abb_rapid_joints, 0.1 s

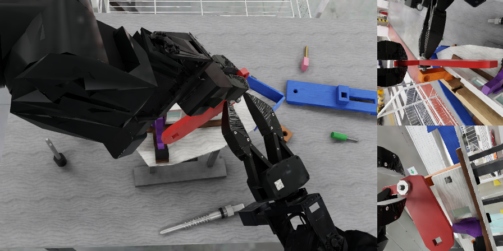R joints -36 -64 95 -110 139 60 38, 443 -145 293, 88 42 24, -47 85 24, 38. L joints -113 24 -105 -109 -57 -28 -26, 460 -136 344, 40 -59 -70, 85 52 5, 9. Camera 153 3 867, 40 -10 -91, -6 -99 8
T_ROB_R: MoveAbsJ [-36.5,-64.1,94.8,-110.4,139.0,59.8,38.0], vmax, fine, tool0;
T_ROB_R: g_MoveTo 38.4;
T_ROB_L: MoveAbsJ [-113.0,24.4,-104.6,-108.8,-57.1,-27.6,-26.4], vmax, fine, tool0;
T_ROB_L: g_MoveTo 9.2;

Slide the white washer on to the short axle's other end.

T_ROB_R: MoveAbsJ [-36.0,-64.6,95.0,-110.8,139.6,60.3,38.3], vmax, fine, tool0;
T_ROB_R: g_MoveTo 39.4;
T_ROB_L: g_MoveTo 0.0;
